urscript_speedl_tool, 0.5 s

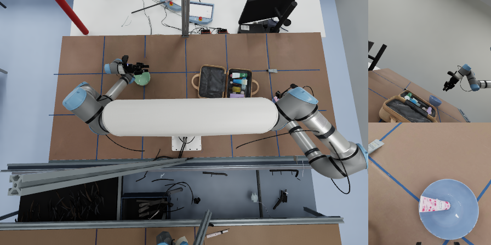R 771 1402 437, 25 96 15, 65 -5 -76, 42. L -286 1324 667, 100 0 2, 1 -50 -87, 57. Camera 1620, 0 98 18, 100 0 0

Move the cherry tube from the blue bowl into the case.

speedl(in_tool([0.017, 0.079, 0.077, 0.43, 0.13, -0.98]), a=5) # right
rq_move(132) # right
speedl(in_tool([0.000, 0.000, 0.000, 0.00, 0.00, 0.00]), a=5) # left
rq_move(90) # left
